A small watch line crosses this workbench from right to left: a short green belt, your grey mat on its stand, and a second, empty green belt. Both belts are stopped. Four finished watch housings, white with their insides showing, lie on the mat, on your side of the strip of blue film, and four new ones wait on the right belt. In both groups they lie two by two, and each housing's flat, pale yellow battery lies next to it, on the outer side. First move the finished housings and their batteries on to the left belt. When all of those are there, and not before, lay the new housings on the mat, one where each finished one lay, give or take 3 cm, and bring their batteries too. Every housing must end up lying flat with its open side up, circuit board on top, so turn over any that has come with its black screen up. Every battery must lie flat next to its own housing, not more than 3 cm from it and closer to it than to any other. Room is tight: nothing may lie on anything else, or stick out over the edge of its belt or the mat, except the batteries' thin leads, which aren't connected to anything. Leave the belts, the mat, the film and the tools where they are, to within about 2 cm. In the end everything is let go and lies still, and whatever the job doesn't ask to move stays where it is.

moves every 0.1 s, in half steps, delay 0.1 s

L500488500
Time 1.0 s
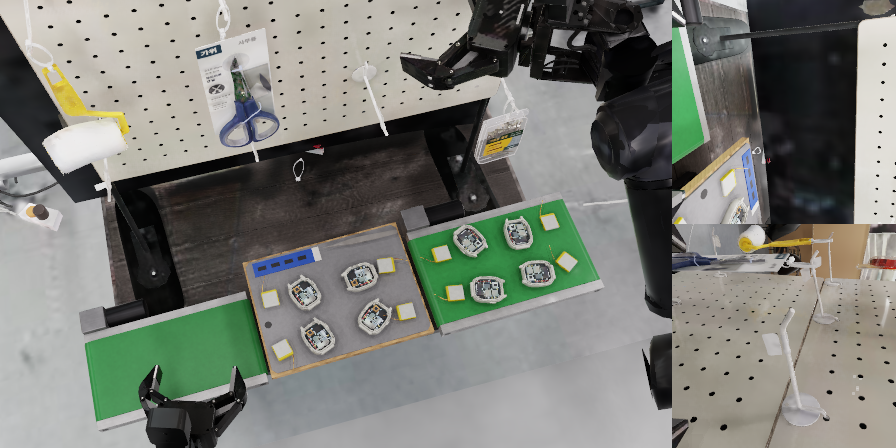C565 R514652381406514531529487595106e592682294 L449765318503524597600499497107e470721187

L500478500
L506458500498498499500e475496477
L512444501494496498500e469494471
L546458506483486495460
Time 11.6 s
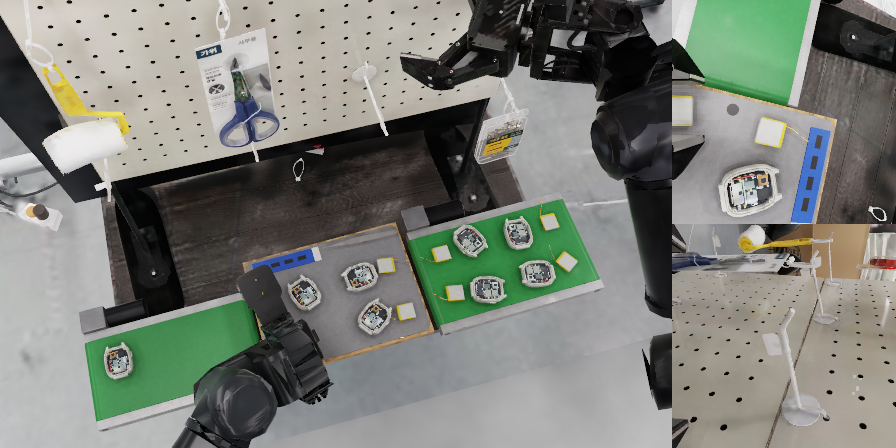C565 R514652381406514531529487595106e592682294 L477769324480591537588500548040e443710234

L502510499
L502510499e491494504
L502510499e490494506
L498508499
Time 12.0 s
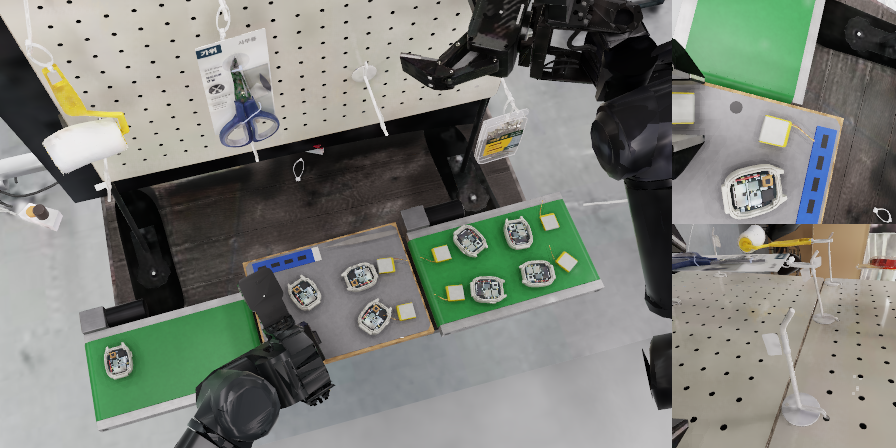C565 R514652381406514531529487595106e592682294 L478771324480591537587500549040e442710234

L500508500
L498508499
L500500500
L500500500
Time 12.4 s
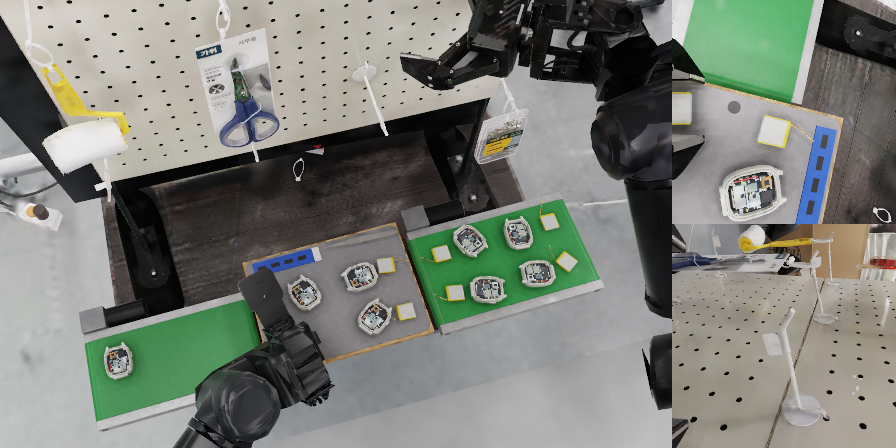C565 R514652381406514531529487595106e592682294 L478772324480591537588500548040e442710235

hold
hold
hold
hold
L501498498500500500467
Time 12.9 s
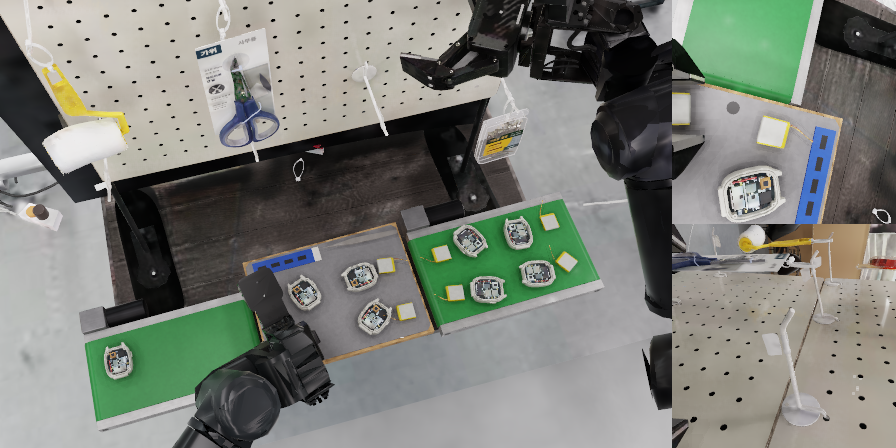C565 R514652381406514531529487595106e592682294 L477772324480591537587500548040e442710235

L501496498500500500467
L501498498500500500478
L500500500500500500484
L500488500500500500484
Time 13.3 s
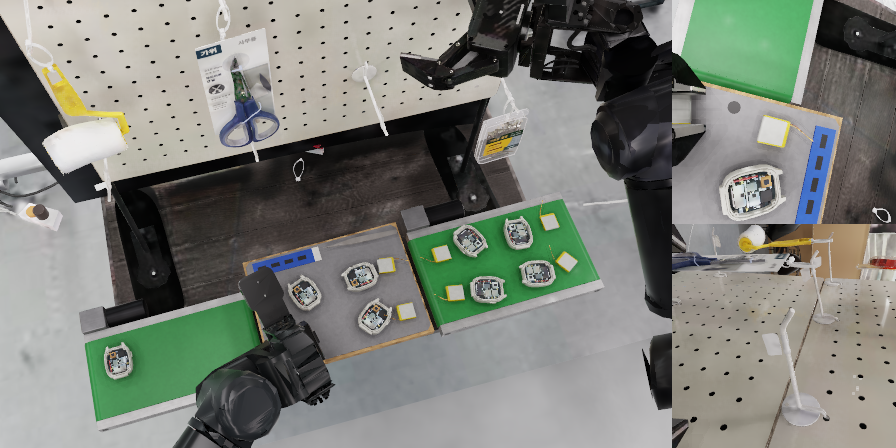C565 R514652381406514531529487595106e592682294 L478771324480591537587500548024e442710235

L498476499500500500484
L491456502e476486504
L485444502e468482504
L449458496504506501490
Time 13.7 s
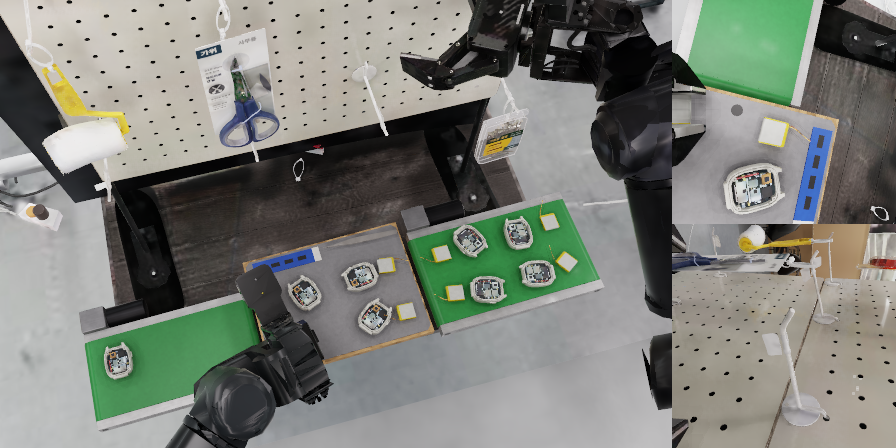C565 R514652381406514531529487595106e592682294 L477766323480591536588500548024e439708234

L421482487502510501490
L384496479501508502490
L372498473502510501490
L361498468499512502490
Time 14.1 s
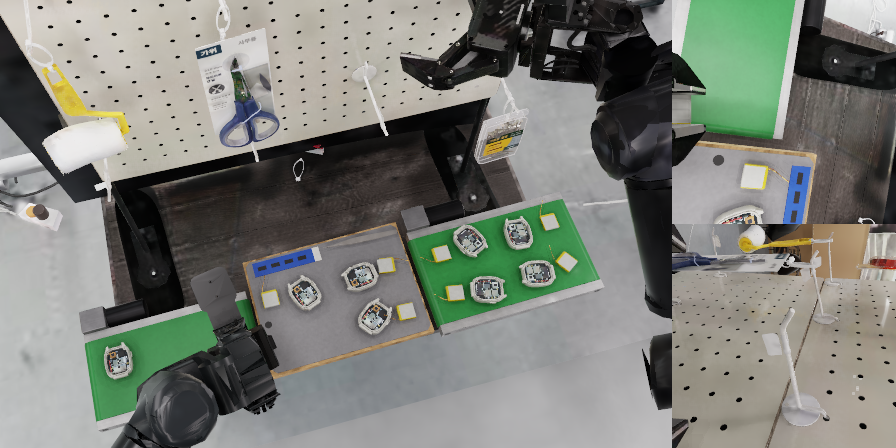C565 R514652381406514531529487595106e592682294 L460762320483591538591499542024e426703229

L361496468499512502490
L361498470501512502490
L361500468501510502490
L381520472499508502490
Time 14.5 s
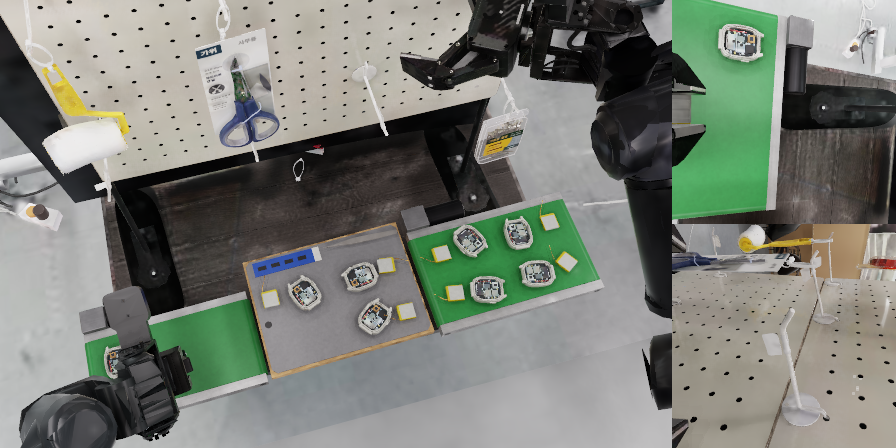C565 R514652381406514531529487595106e592682294 L433762314487591540595499532024e410693220

L401538477499506502490
L444554485e501508488
L474564491e515524498
L501548496
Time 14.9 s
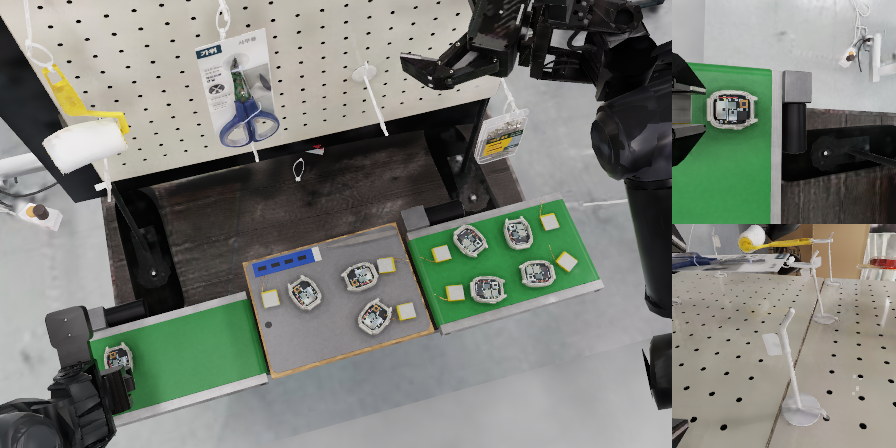C565 R514652381406514531529487595106e592682294 L416771310488590541596500529024e406689215

L501528496
L499510502
L502504501
hold
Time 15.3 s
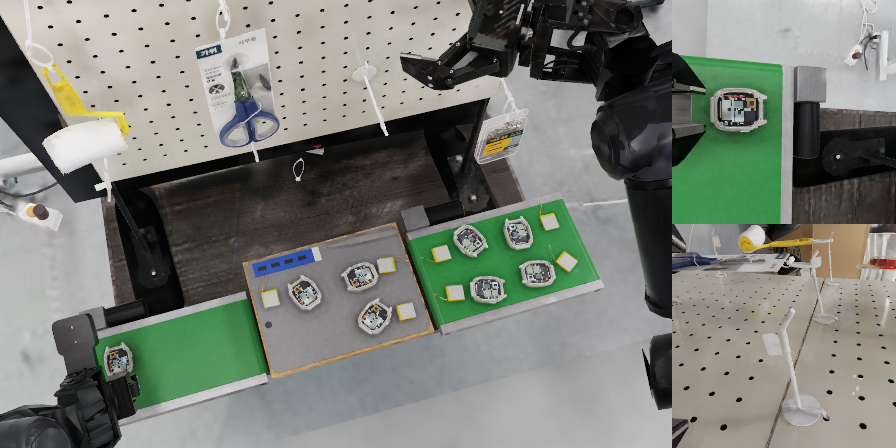C565 R514652381406514531529487595106e592682294 L416776309488591540596500529024e408691215

hold
L502506501500502500490
L502512501
L500522500
L499530502
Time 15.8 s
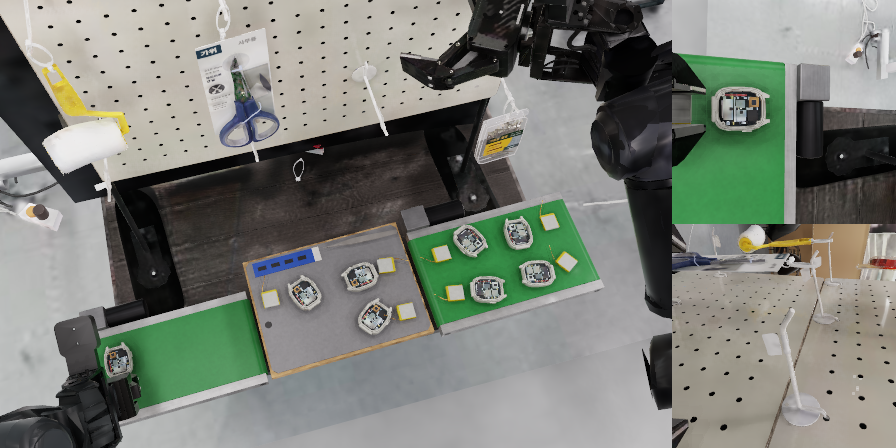C565 R514652381406514531529487595106e592682294 L416778309488591540596500528024e408692216

L502528501
L502522499
L500514500
L500508500
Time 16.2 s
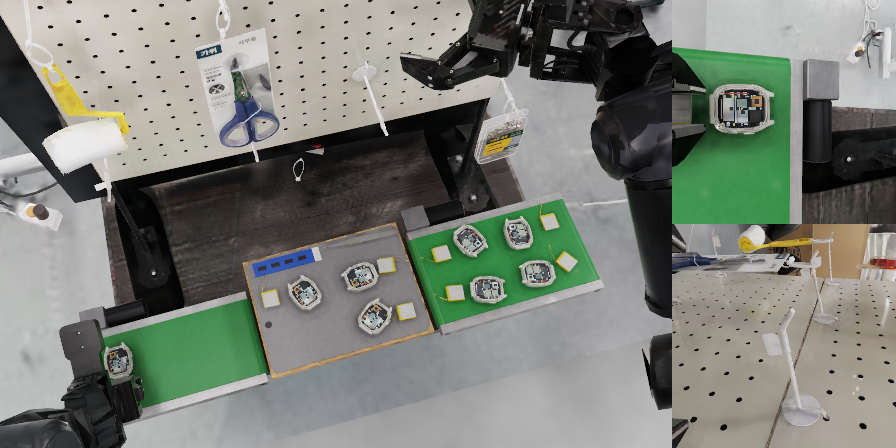C565 R514652381406514531529487595106e592682294 L416783309488591540596500528024e410693217

L502502501502500501514
L502500501502500501508
L501490498500500500505
L498478499
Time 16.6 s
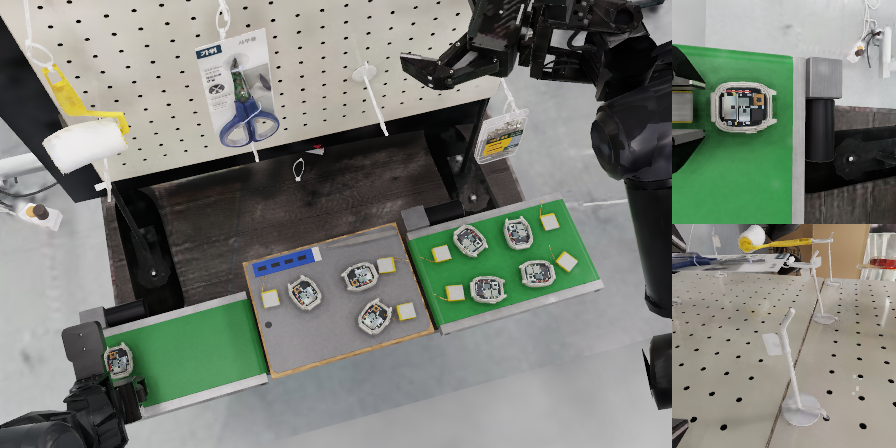C565 R514652381406514531529487595106e592682294 L417783309488591541596500528032e410693216

L503446505
L510418509
L539404531504494501526
L568406546504490501526
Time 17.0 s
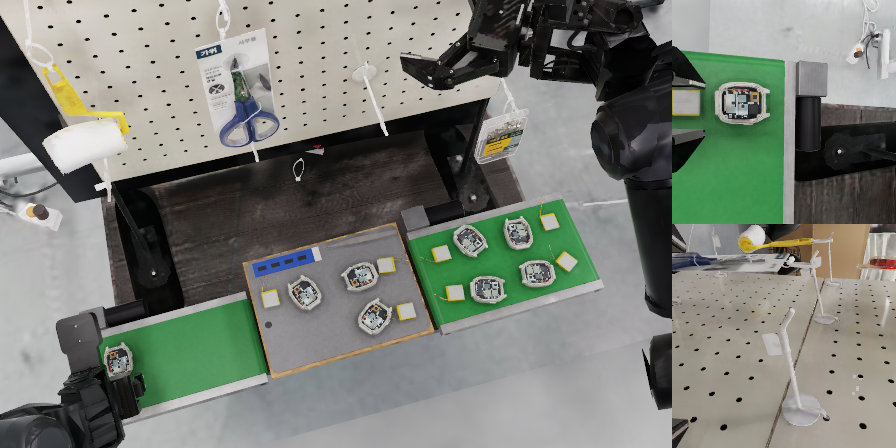C565 R514652381406514531529487595106e592682294 L419772310487591539595500530036e409691216

L606434560502488499517
L618460568502486499500
L630484569503486497500e589558570
L629494568502484499500e599552571
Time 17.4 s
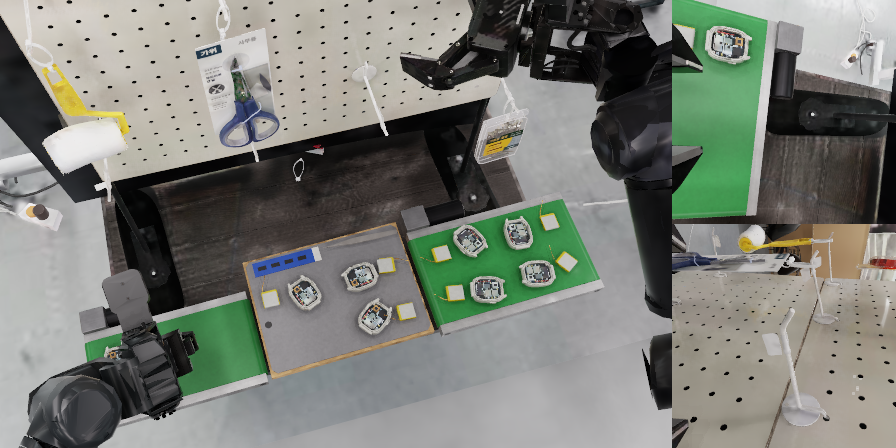C565 R514652381406514531529487595106e592682294 L439761321482591538592501539057e418697226

L629498566501482496500
L627496566501484496500
L625496565501484498500
L626496563500484500500
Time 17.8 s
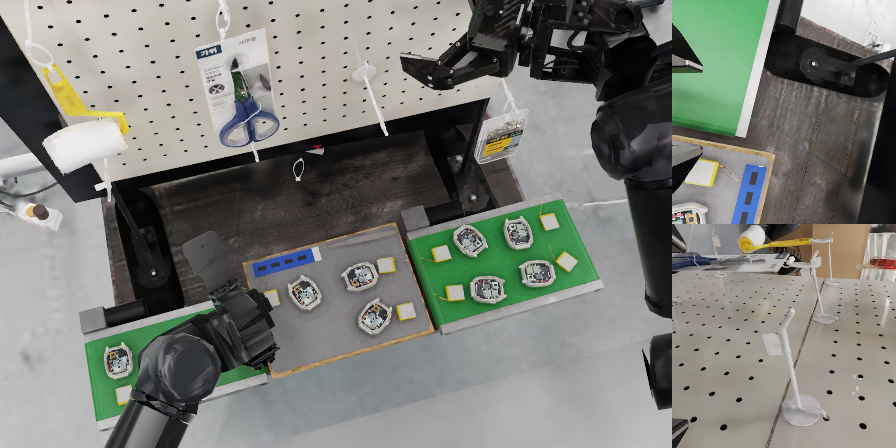C565 R514652381406514531529487595106e592682294 L464761334478591536586500551057e438704240

L609496555500488500500
L591494548501490498500
L548498530500492500500
L523502515e509480521
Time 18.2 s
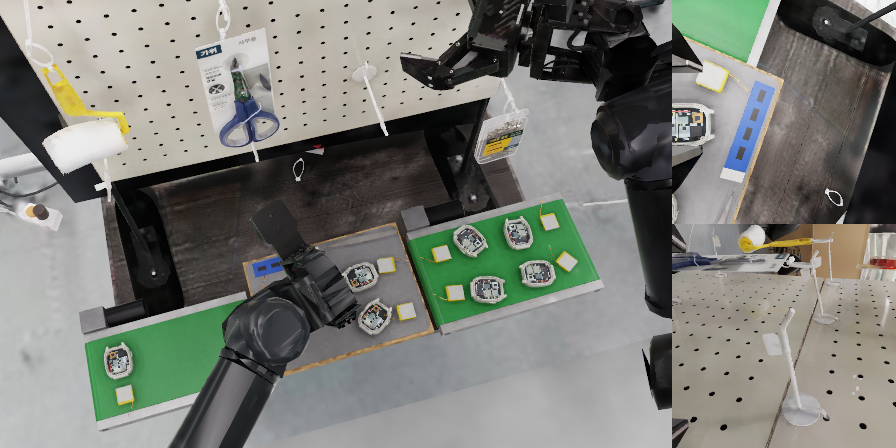C565 R514652381406514531529487595106e592682294 L484761344476591534581500559057e456702252

L505512505e490484514
L496516505
L495510503
L498502501
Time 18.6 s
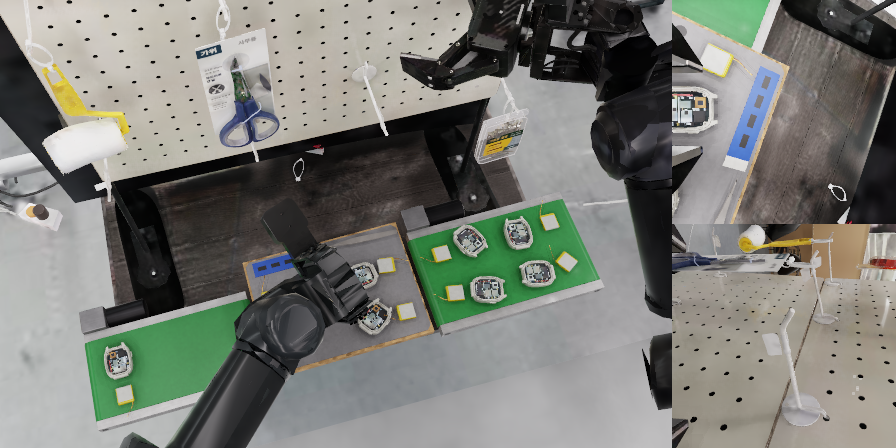C565 R514652381406514531529487595106e592682294 L486763345475591533580500559057e457700254

hold
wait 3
L501504504502506501500
L501512504502514501500
L496524501500514500500
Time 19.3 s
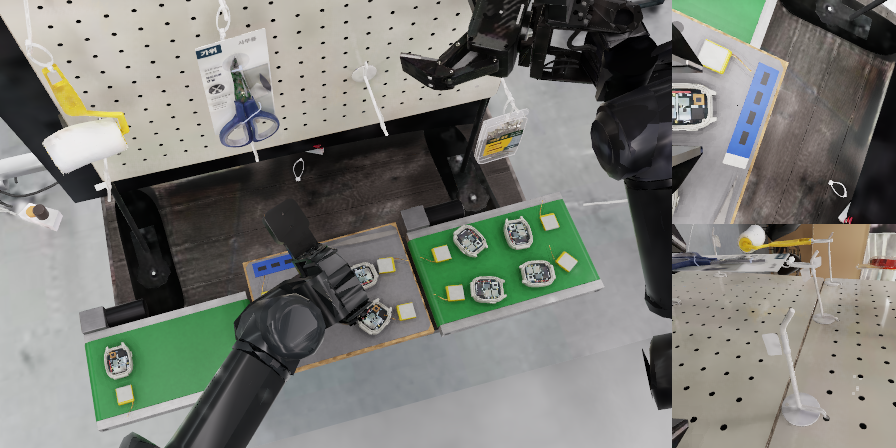C565 R514652381406514531529487595106e592682294 L487764345477591535582499557057e457700255

L494530500499510502500
L496528499499506502500e494490509
L498522499e494488509
L493512502
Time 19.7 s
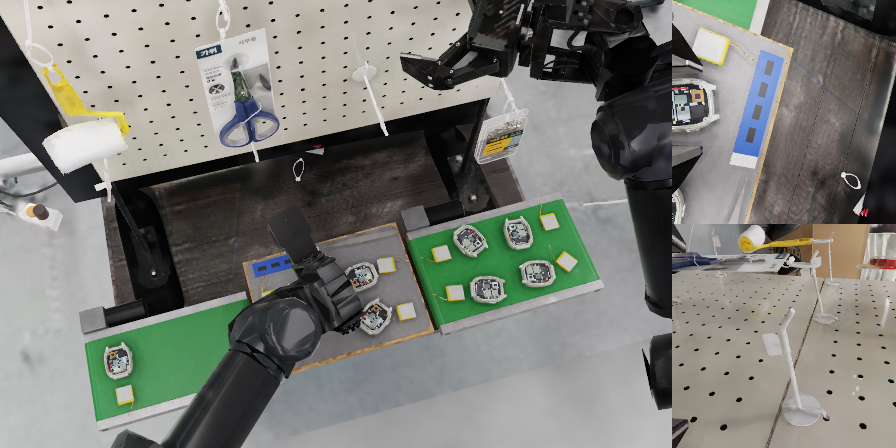C565 R514652381406514531529487595106e592682294 L487769345479591537586499551057e456699255

L496506501
L498504499500500500463
L500502500500500500463
L500490500500500500475
